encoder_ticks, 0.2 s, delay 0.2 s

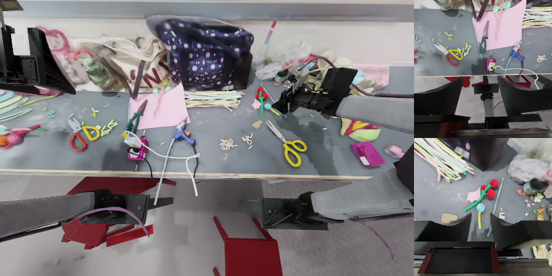R joints -12 101 56 1 -39 -38, 435 -318 78, 67 50 -54, 65 -76 10, 47. L joints 11 84 110 -87 6 9, 270 363 318, 49 -1 -87, 1 -100 1, 87. Camera 46 -14 549, 40 2 -92, 2 -100 -1
1912,3199,2687,2060,1602,1613,47,2175,3007,3304,1053,2113,2154,87

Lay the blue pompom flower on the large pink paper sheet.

1907,3219,2687,2075,1572,1599,46,2175,3007,3304,1053,2113,2154,87
